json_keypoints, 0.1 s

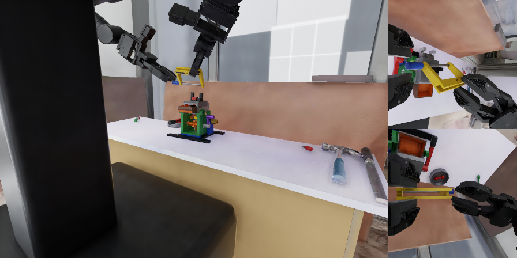R 269 -20 261, 48 67 -57, 69 10 71, 21. L 289 113 228, 20 -80 -56, -97 -22 -4, 28. Camera -368 -459 231, 80 55 -25, 57 -82 0
{"right": {"points": [211.1, -100.1, 329.3, 255.1, -22.1, 246.8, 283.4, -18.0, 276.0]}, "left": {"points": [264.9, 209.6, 295.9, 266.1, 108.0, 227.6, 312.7, 118.7, 229.3]}}

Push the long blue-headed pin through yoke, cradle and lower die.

{"right": {"points": [211.0, -100.2, 329.2, 262.2, -21.1, 254.2, 276.1, -19.0, 268.5]}, "left": {"points": [265.2, 204.4, 291.7, 265.9, 102.6, 223.7, 313.1, 113.4, 225.4]}}
